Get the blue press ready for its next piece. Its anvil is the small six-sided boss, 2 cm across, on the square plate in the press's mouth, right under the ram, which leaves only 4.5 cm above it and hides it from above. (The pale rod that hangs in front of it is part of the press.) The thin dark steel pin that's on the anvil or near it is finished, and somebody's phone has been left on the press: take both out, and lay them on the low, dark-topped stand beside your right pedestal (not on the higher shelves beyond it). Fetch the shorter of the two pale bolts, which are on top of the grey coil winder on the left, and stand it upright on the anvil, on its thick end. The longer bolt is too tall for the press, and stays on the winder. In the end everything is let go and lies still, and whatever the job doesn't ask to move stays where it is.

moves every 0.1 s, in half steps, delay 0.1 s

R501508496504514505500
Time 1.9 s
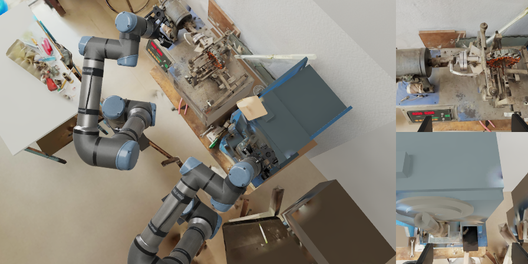C578 R573855304538587530559502420087 L470856440539587530561500421087

R501516491507526510500
R502540480515562523500
R502560470523594536500
R501582457531628549500
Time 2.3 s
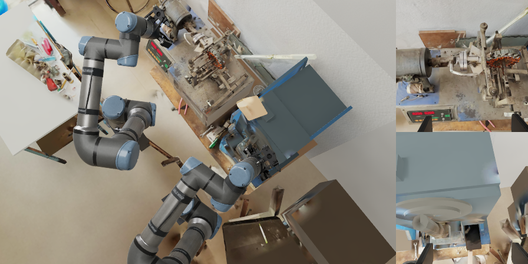C578 R573857303537588529550507413087 L470856440539587530561500421087

R501598450537652558500
R500612448541668560500
R500620448542678562500
R497632456543684557500
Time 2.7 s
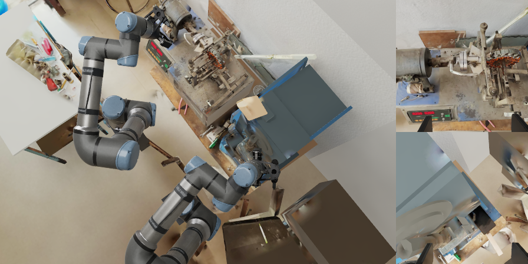C578 R573868298532592522490526404087 L470856440539587530561500421087

R494640464544688553500
R490652473543692547500
R486662478542698544500
R485672482542702544500
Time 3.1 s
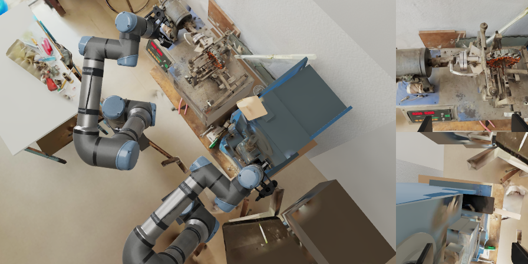C578 R573883293525595517425530441087 L470856440539587530561500421087

R483682486542706544500
R485698490540696540500
R486714492539688538500
R488734499538664529500
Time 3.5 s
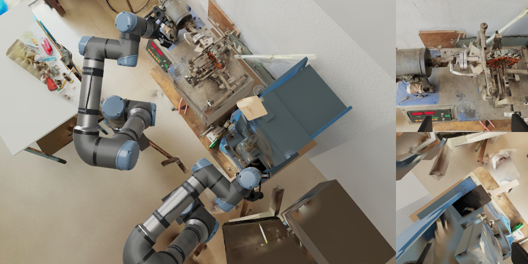C578 R571903292521597514403518517087 L470856440539587530561500421087

R490748503535640523500
R493754507530612514500
R493748510526584508500
R496738512518556503500
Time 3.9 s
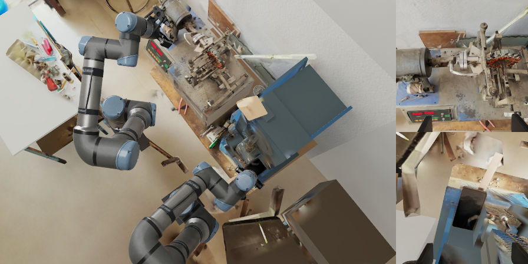C578 R571933293521596516427505568087 L470856440539587530561500421087

R498728516514538500500
R501708516508522499500
R503692517506512499500
R502650514504504498500
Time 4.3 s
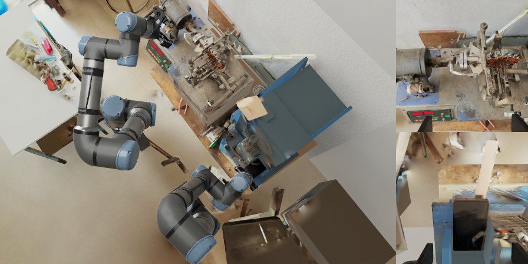C578 R572957295523596518437501578087 L470856440539587530561500421087

R500618510
R500576507
R499546504
R499524502
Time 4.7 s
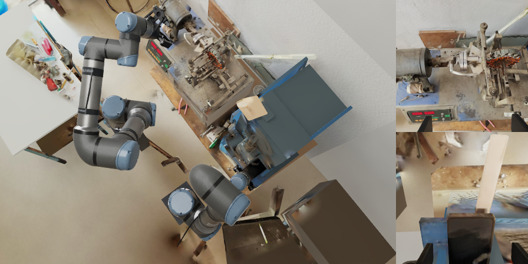C578 R572973297524595519438500579087 L470856440539587530561500421087

R500512500
R500504500
hold
hold
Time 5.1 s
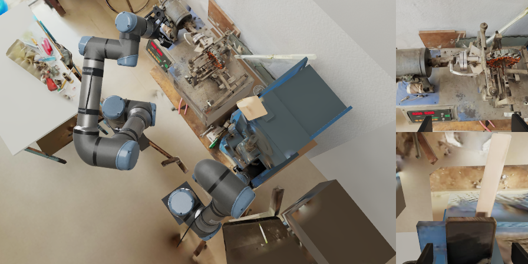C578 R572974297524595519438500578087 L470856440539587530561500421087

hold
R502508501
R503516502
R507534507
R511550512500502500500
R514562515
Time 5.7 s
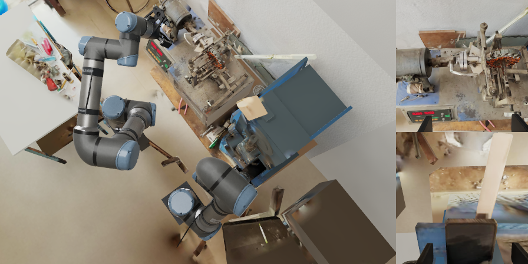C578 R572976297524595519438500578087 L470856440539587530561500421087

R516568516
R514564515
R514558512
R510544510
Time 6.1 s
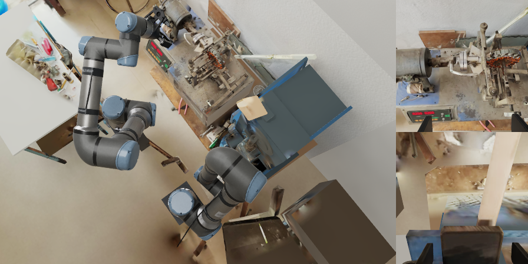C578 R574984299524595519439500579087 L470856440539587530561500421087

R508534506
R505520503
R503512502
R502506501
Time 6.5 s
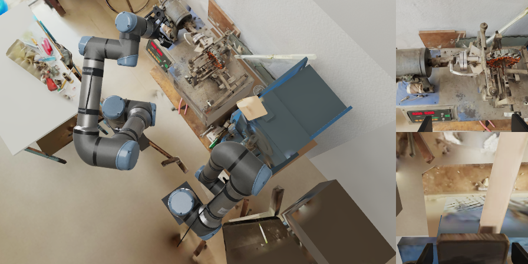C578 R575988300524595519439500579087 L470856440539587530561500421087

hold
hold
hold
hold
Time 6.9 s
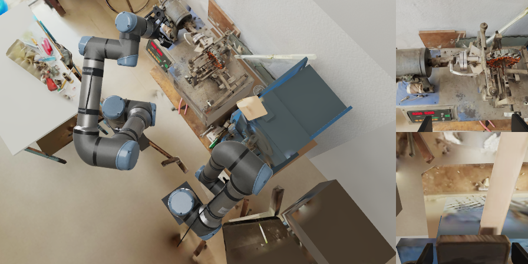C578 R575989300524595519439500579087 L470856440539587530561500421087

hold
R500500500500500500460
R500500500500500500460
R500500500500500500460
hold
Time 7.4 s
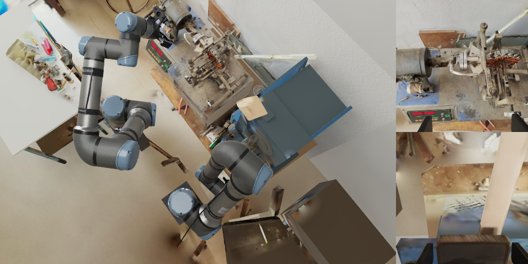C578 R575989300524595519439500579082 L470856440539587530561500421087

R500500500500500500460
R500500500500500500460
R498496499500500500460
R497492498
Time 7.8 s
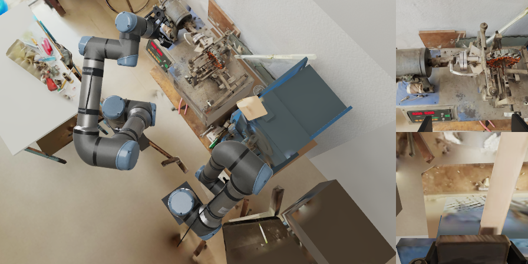C578 R575989300524595519439500579076 L470856440539587530561500421087

R492474494
R485458490
R479432485500502500490
R471414479
R467396474
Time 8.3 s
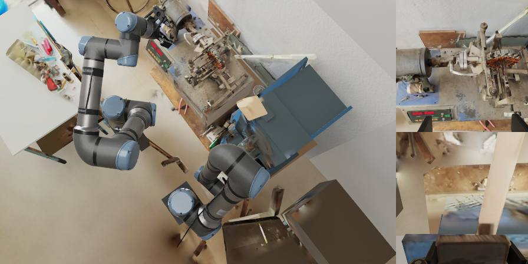C578 R574984299524595519439500579076 L470856440539587530561500421087

R464386472500504500490
R466384471
R469386471
R476406475
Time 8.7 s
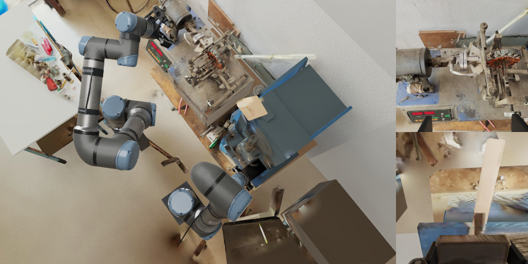C578 R570971296525595519440500580076 L470856440539587530561500421087

R482424480
R488450486
R493470490
R496484495
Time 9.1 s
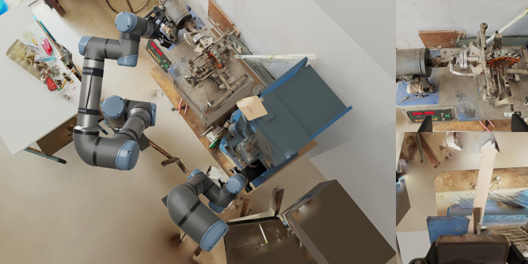C578 R568961294525595518440500580076 L470856440539587530561500421087

R498492499
R500496500
hold
hold
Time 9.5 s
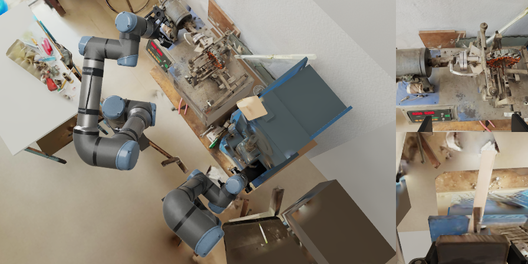C578 R567960293525595518440500580076 L470856440539587530561500421087

hold
R505498489500502500490
R509498477500504500490
R518500444500508500490
R527500416500512500490
R535502385500516500490
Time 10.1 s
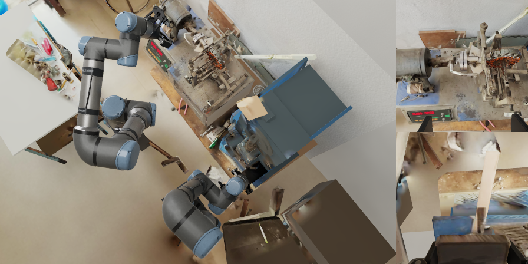C578 R569960289525595518442500582076 L470856440539587530561500421087

R543504364500518500490
R540508347500524500490
R536514335500528500490
R523524325500534500490
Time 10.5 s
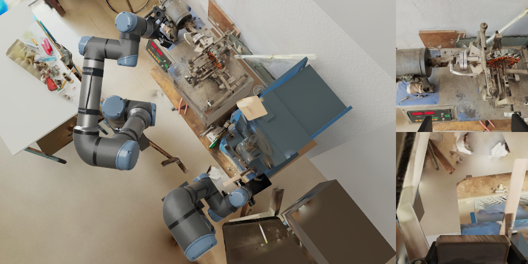C578 R573960275526595516448500585076 L470856440539587530561500421087

R513532318500538500490
R504538314500542500490
R498544312500546500490
R488554315500546500490
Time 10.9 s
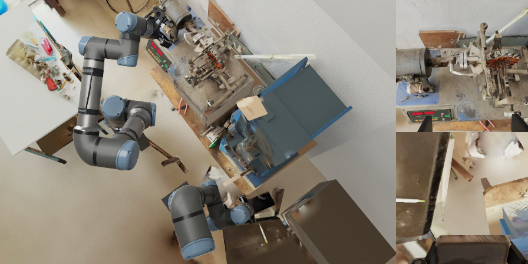C578 R576964253528595511462500592076 L470856440539587530561500421087

R483564319500548500490
R474582329500548500490
R466598336500548500490
R459610346502548501490
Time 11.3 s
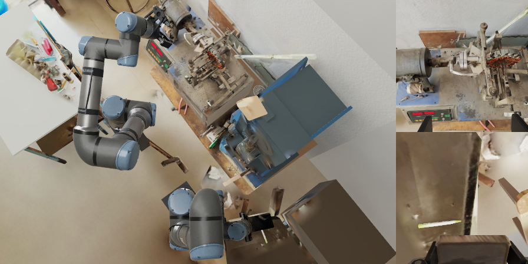C578 R574971232530595505481500598076 L470856440539587530561500421087

R456620351500548503490
R455624363500546503490
R455628373500542503490
R459628392499532502490
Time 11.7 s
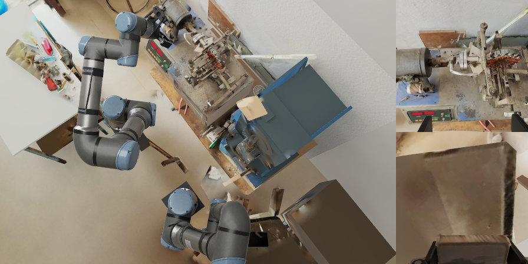C578 R570985213530596500501500600076 L470856440539587530561500421087

R461630409500522500490
R468620431500514500490
R474610450500508500490
R481588467
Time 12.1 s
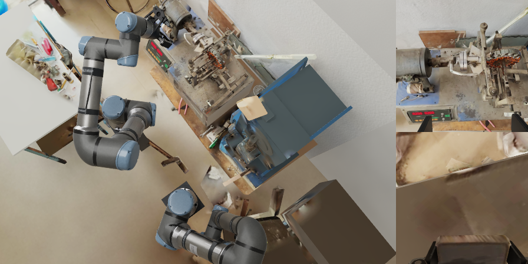C578 R565999202529596496512500599076 L470856440539587530561500421087

R487570481
R493550490
R496534495
R497522498
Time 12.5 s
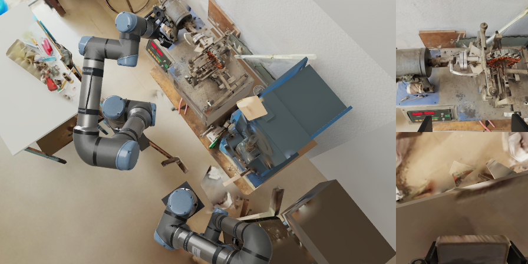C578 R564999199529596496513500599076 L470856440539587530561500421087

R498512499
R499506502
R499504502
hold
